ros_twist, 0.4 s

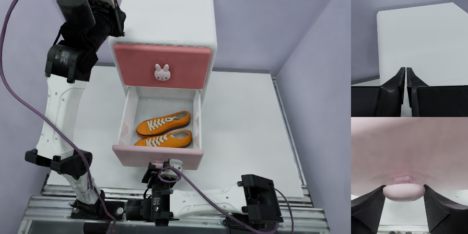R 138 69 178, 97 7 -25, -1 -95 -32, 57. L 470 185 545, 97 -24 0, -24 -97 -1, 4. Camera -89 15 894, 52 0 -85, 4 -100 2

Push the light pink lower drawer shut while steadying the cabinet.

right_twist: {linear: {x: 0.000, y: 0.000, z: 0.000}, angular: {x: 0.00, y: 0.00, z: 0.00}}
right_gripper: {position: 0.051}
left_twist: {linear: {x: -0.033, y: 0.008, z: -0.106}, angular: {x: 0.11, y: 0.44, z: 0.00}}
left_gripper: {position: 0.005}
